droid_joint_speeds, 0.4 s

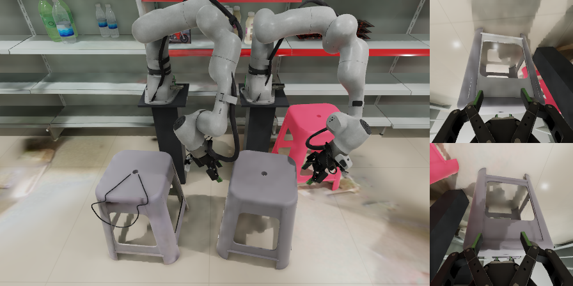R joints 84 -82 137 -105 50 137 -72, -439 -450 447, 2 51 -86, -100 3 0, 86. L joints 74 -73 142 -113 123 123 39, -429 -55 449, -2 -50 -87, 100 -2 -1, 86. Camera -1276 -33 1349, 77 0 -64, 0 -100 0

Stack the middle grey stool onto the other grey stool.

[-0.25, -0.33, -0.06, 0.55, -0.14, -0.32, 0.36, 0.00, -0.04, -0.15, 0.16, 0.11, 0.42, -0.01, -0.05, 0.00]
